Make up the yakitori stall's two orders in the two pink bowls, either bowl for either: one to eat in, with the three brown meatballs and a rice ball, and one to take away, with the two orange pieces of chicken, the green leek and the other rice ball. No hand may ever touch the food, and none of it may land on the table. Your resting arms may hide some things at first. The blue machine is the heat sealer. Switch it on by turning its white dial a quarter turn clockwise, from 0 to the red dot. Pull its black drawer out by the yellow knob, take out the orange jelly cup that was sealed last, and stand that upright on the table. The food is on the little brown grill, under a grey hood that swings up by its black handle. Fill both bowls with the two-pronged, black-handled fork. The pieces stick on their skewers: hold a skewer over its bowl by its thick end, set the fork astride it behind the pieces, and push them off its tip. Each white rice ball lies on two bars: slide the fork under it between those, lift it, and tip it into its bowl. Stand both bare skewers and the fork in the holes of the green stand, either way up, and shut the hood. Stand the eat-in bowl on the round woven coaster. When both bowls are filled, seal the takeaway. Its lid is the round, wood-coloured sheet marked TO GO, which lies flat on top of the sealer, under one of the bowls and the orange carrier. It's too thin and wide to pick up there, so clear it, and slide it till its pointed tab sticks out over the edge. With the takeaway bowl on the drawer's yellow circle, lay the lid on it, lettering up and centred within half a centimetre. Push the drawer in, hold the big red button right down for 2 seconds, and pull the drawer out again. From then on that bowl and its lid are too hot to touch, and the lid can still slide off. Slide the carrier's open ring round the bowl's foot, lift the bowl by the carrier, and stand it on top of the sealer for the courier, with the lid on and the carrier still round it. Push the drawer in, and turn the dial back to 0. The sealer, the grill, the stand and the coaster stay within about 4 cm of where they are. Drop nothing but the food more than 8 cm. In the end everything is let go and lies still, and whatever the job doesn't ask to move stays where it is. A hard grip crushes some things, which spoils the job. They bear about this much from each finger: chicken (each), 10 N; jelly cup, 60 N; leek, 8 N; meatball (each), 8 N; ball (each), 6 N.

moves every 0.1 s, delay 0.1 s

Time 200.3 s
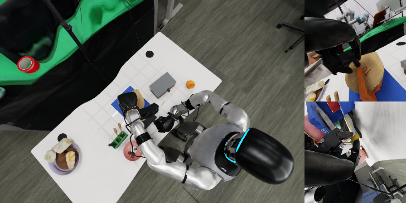C576 R502730269427565519481508402015e563677293 L471687289483599502499502400032e502649228

R474500527501511501490
R480500522501509501490
R486500517501507500490
R490499513501505500490
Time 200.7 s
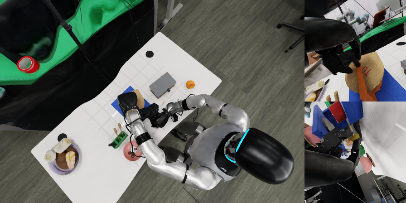C576 R496730275428564525472507404015e559678289 L471687289483599502499502400032e502649228

R491499512501505500490
R494499510501503500490 L501491500
R496499507 L502483500
R497499505502502500522 L504476501
